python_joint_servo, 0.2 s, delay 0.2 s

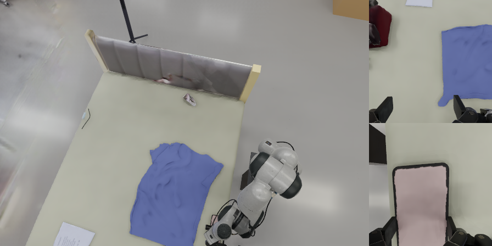R joints 58 22 3 -140 -4 161 -26, 225 122 6, 0 0 -100, 100 0 0, 77. L joints 7 -64 4 -163 -1 126 11, 346 351 385, 46 0 -89, -3 -100 -2, 89. Camera 417 149 1626, 9 -38 -92, -97 -24 0
right.servo_j([1.011, 0.386, 0.058, -2.441, -0.075, 2.819, -0.446])
right.gripper.move(0.077)
left.servo_j([0.122, -1.108, 0.065, -2.846, -0.015, 2.208, 0.186])
left.gripper.move(0.089)

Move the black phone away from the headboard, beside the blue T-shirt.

right.servo_j([1.006, 0.381, 0.061, -2.450, -0.075, 2.823, -0.450])
right.gripper.move(0.037)
